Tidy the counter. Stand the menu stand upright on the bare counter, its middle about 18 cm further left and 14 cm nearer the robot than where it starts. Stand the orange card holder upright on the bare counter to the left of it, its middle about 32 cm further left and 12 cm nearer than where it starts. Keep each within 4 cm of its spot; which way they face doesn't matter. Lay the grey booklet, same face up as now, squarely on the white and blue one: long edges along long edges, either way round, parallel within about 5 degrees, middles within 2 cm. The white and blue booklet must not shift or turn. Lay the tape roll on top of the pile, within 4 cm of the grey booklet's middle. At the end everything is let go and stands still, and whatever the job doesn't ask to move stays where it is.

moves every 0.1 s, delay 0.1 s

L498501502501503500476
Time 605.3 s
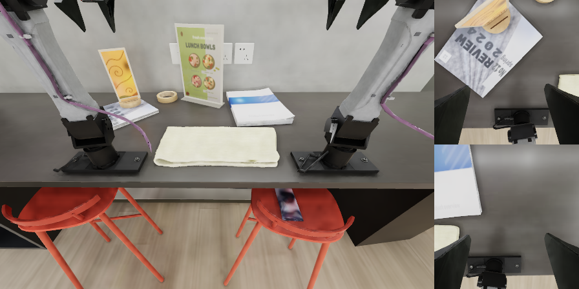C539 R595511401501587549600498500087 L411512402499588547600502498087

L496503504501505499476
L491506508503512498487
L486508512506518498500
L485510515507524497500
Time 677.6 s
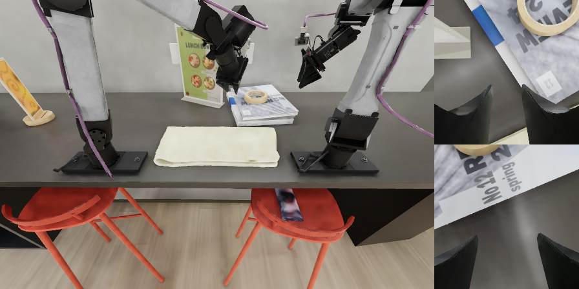C539 R584559419436574519526498596070 L514558400530568566590504456033

R496521509500482496500 L460473496501492496500
R497516505500487498500 L472478499501493495500
R496516503499487498500 L470479501501492495500
R495516503498487498500 L464481500500492496500
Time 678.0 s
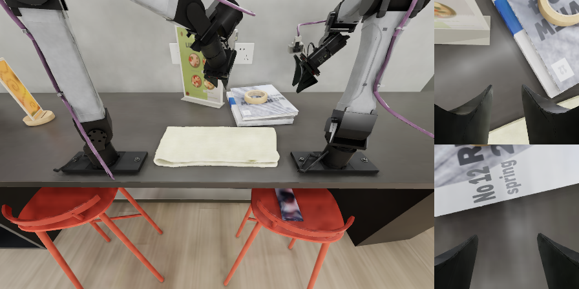C539 R584565423436576510512497599070 L505553398528568568591503459033

R493521506498485497500 L455480499500491497500
R495518502498489498500 L469479500501493495500
R497514499498491499500 L470481498501493495500
R498510498498493499500 L464484496500492497500
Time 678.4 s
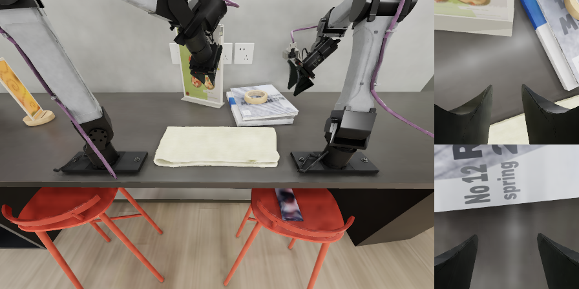C539 R582570426438578501498498600070 L493550397523569569594503466033

R497510499498493499500 L456484495499490497500
R496509497498495500500 L470483498501492495500
R497507496497497500500 L474484498501493495500
R498505495497498501500 L474488497500494497500
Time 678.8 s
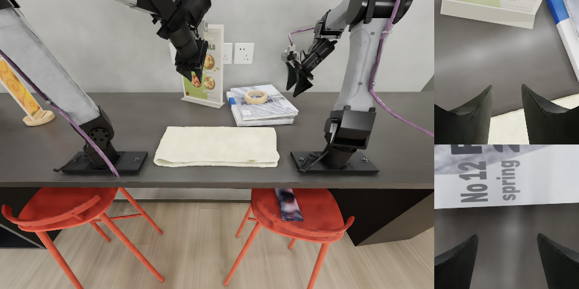C539 R582571427439579498493497600070 L482547396518570569596503473033

R498505495497499501500 L473489496500494497500
R498505495497499501500 L478488496501495496500
R498504495497499501500 L481489496500495496500
R498504495 L485491497500496497500
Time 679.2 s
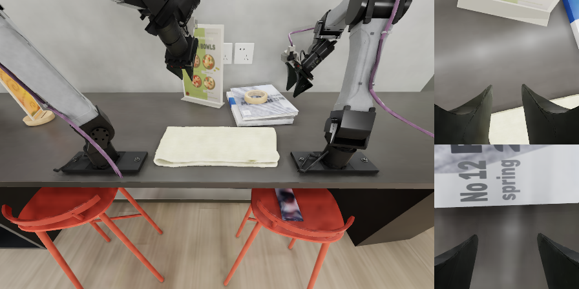C539 R582572427439579498492497600070 L475546396514570570597503477033

R498503497 L488492497500497496500
R499501498 L489492497500497496500
R499501498 L489492496500497496500
R499501498 L489492496500498496500
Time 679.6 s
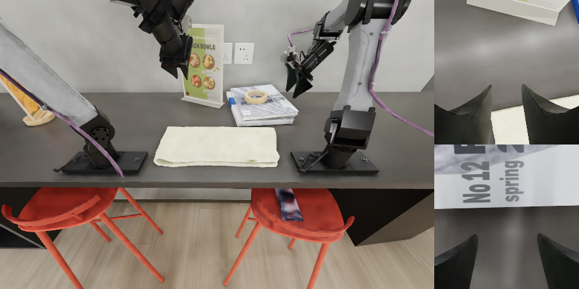C539 R581572426439579496491499600070 L470544396512571570598503481033

L489493496500498496500
L492494496500498497500
L495495496
L497495496
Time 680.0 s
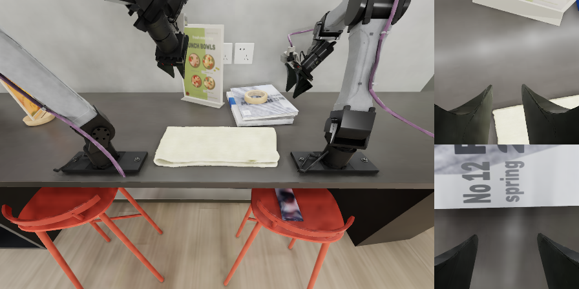C539 R581572426439579496491499600070 L468544395511571570598502482033

L498495497500499497500
L498494497500499497500
L498494497500499497500
L499494498501500497500
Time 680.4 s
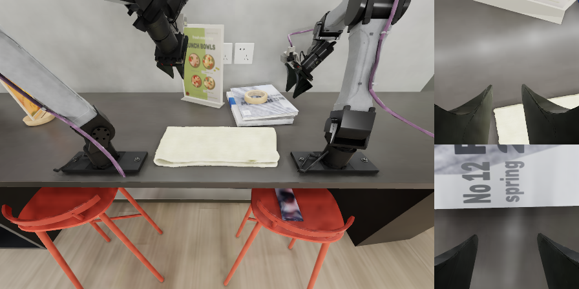C539 R581572426439579496491499600070 L468544395511571570598503482033

L500496499501500497500
hold
hold
hold
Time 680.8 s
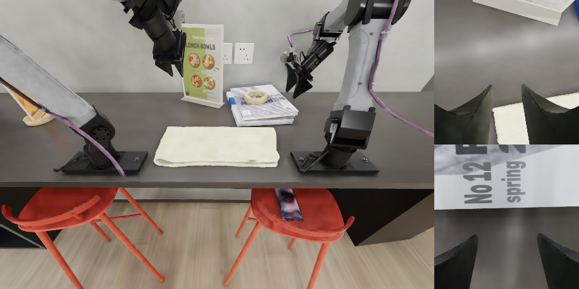C539 R581573426439579495491499600070 L467542394512570570599500483033

hold
hold
hold
hold
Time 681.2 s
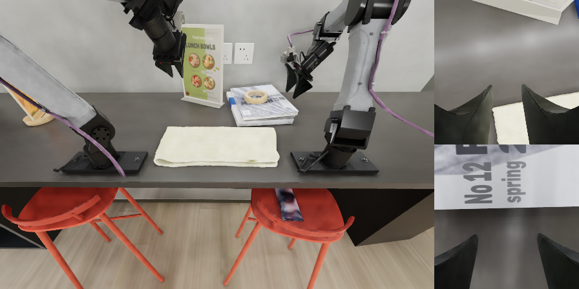C539 R581573426439579495491499600070 L467543394512571570598500483033

R498501500 L492498500499498500500
R496503499 L484497500499496500500
R493506499 L471495498499494500500
R492507499 L463495496498493500500
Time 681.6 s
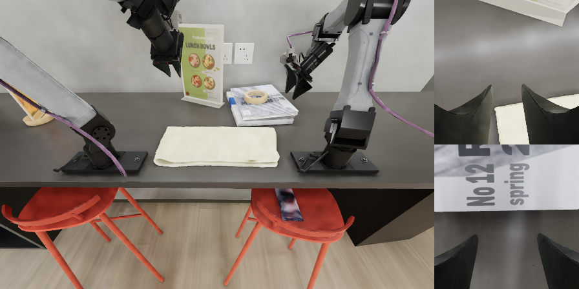C539 R580574425439579494490500600070 L464542395510571570599499486033

R492505500 L465496496498494501500
R492501500 L465496496498494501500
R492499502 L463498495497495502500
R491498501 L460497494497495502500
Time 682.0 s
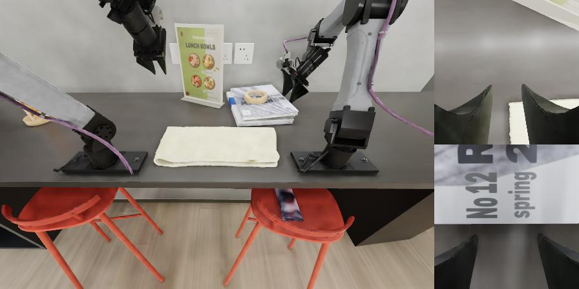C539 R578578424439579492489501599070 L451540394504571570600497498033

R491495502503502500500 L460496494497495502500
R491492503503502500500 L461497494497496502500
R491489504504502501500 L461498495496496502500
R491487505504502501500 L461498494496497502500
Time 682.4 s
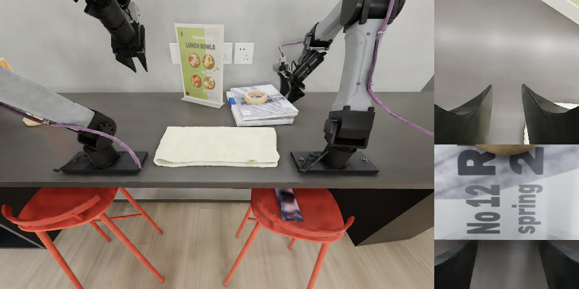C539 R575580423439579491490503599070 L436538393495572569599496511033

R489487504504501501500 L462498493496497502500
R488487504504501501500 L467497493496499502500
R487487504505500501500 L467496493496499501500
R486487504504500502500 L466495493497499501500
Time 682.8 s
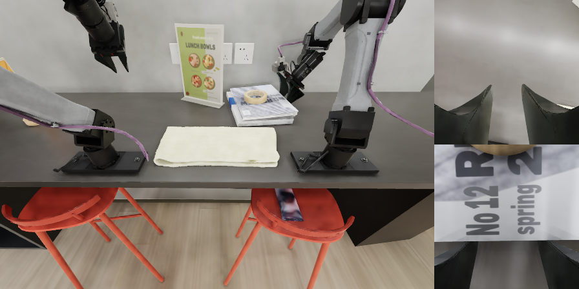C539 R574580423440580492491503600070 L422538391487575565597497522033

R486486503504500502500 L471492495499500501500
R487486503504500503500 L471490495499500501500
R487486503504500503500 L468490495499500501500
R488487503504500503500 L470489497500500501500
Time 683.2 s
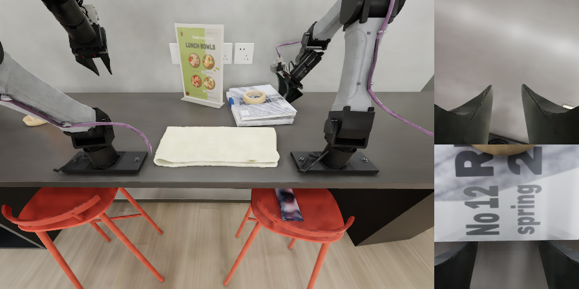C539 R573580423441580492491503600070 L408539388481577560594498533033

R488487503504500503500 L469489498500500501500
R489486503504500503500 L467490497499500501500
R489486504504500503500 L466490497499499501500
R489487504504500503500 L469490499499500501500
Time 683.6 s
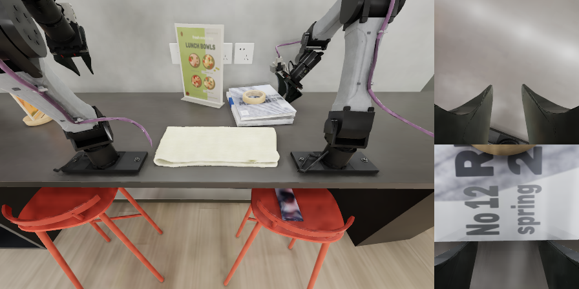C539 R573580423441580492491503600070 L396538385475578557591498542033

R489487504504500503500 L474490500499501501500
R491487503503500503500 L478489501500502502500
R494490503503501503500 L482489502501502502500
R496493503502501503500 L485489502
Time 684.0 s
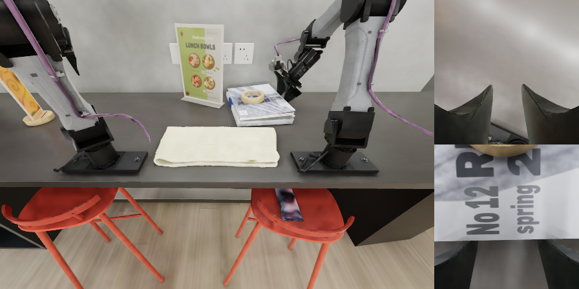C539 R571578423441580494490501600070 L387538383473580553588498547033

R498496502 L489489503501503502500
L490489504501503502500
L491490505501502502500
L490490504
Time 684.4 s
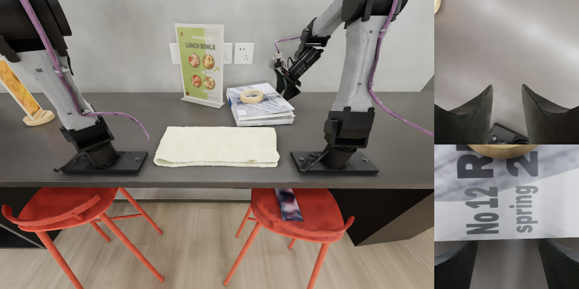C539 R570577423439579495491499600070 L383538382472580553588499548033

L490490504501501501500
L489489504
L491490505
L495490505501503502500
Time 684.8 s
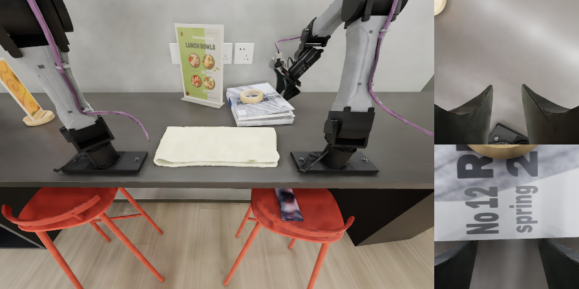C539 R570577423438579495491499600070 L381538382472581552587499550033

L497490506501503502500
L497489506502503502500
L497490506502503502500
L498490506502503502500
